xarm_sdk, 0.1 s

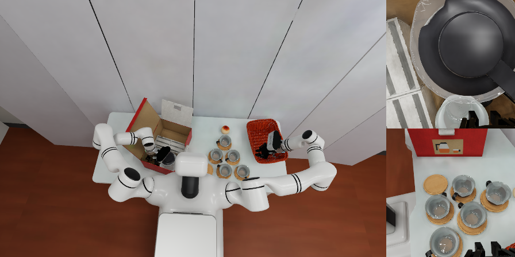R 288 -357 194, 10 49 -86, 98 -19 0, 17. L 272 254 50, 5 9 -99, -85 53 0, 26. Camera -180 -20 1355, 46 3 -89, 7 -100 1
right.set_servo_cartesian([287.8, -356.7, 193.9, 179.7, -30.2, 79.4])
right.set_gripper_position(235)
left.set_servo_cartesian([271.7, 254.1, 49.6, 179.8, 5.8, -121.8])
left.set_gripper_position(361)

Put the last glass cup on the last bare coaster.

right.set_servo_cartesian([288.0, -356.5, 194.0, 179.6, -30.2, 79.4])
right.set_gripper_position(242)
left.set_servo_cartesian([270.9, 254.1, 49.7, 179.8, 5.8, -121.8])
left.set_gripper_position(0)
